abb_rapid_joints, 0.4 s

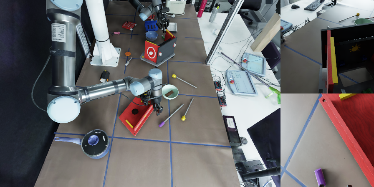R joints 58 -93 104 -79 109 -169, 490 -634 105, 12 -27 -95, -46 84 -30, 41. L joints -44 -113 -92 -154 -111 -21, 552 161 212, 37 -63 -68, -86 -51 0, 30. Camera 404 -1125 1024, -3 57 -82, 100 7 1
T_ROB_R: MoveAbsJ [57.6,-92.6,103.8,-79.1,109.3,-169.4], vmax, fine, tool0;
T_ROB_R: g_MoveTo 40.7;
T_ROB_L: MoveAbsJ [-44.2,-113.1,-92.5,-154.0,-111.1,-21.1], vmax, fine, tool0;
T_ROB_L: g_MoveTo 30.3;

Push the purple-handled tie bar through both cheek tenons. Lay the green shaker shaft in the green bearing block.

T_ROB_R: MoveAbsJ [63.9,-88.9,95.1,-77.0,119.3,-184.7], vmax, fine, tool0;
T_ROB_R: g_MoveTo 40.4;
T_ROB_L: MoveAbsJ [-47.1,-111.4,-98.1,-143.9,-116.7,-16.4], vmax, fine, tool0;
T_ROB_L: g_MoveTo 30.2;
